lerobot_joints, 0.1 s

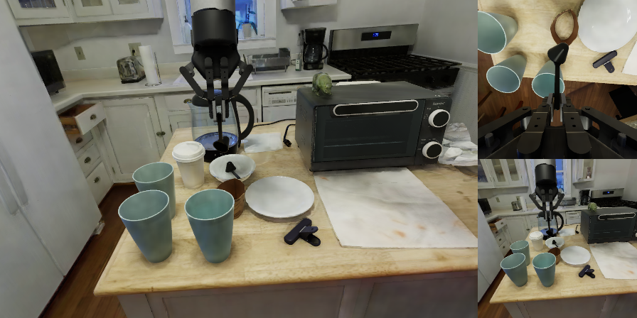R joints -177 -54 51 -73 -77 35, 668 226 273, -25 22 -94, -55 -83 -5, 8. Camera 302 466 409, 70 -53 -48, -63 -77 -6
{"j1.pos": -177.1, "j2.pos": -54.1, "j3.pos": 51.1, "j4.pos": -73.0, "j5.pos": -76.5, "j6.pos": 34.5, "grip.pos": 10}

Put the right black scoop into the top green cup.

{"j1.pos": -174.7, "j2.pos": -49.7, "j3.pos": 48.9, "j4.pos": -61.2, "j5.pos": -64.6, "j6.pos": 37.8, "grip.pos": 0}
